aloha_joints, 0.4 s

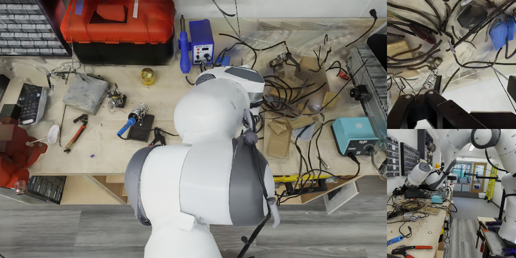R joints 16 36 -34 -102 -76 181 113, 763 -133 178, 65 -37 -67, 59 80 14, 82. Camera 151 28 936, 45 0 -89, 0 -100 0
[0.283, 0.636, -0.594, -1.788, -1.334, 3.155, 1.972, 0.93]

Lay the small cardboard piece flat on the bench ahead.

[0.076, 0.647, -0.422, -1.704, -0.852, 2.703, 1.380, 0.92]
